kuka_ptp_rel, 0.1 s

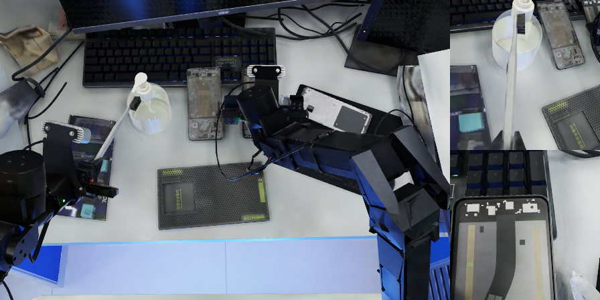R joints 32 118 66 12 26 20, 470 -100 34, 78 -2 -62, -2 -100 1, 87. L joints -13 51 31 -15 9 -4, 286 207 148, 71 -34 -62, -30 -94 17, 7. Camera -2 -4 866, 39 -2 -92, -1 -100 1

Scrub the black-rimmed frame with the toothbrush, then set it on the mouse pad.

R: GRIP(87.2)
L: GRIP(0.2)
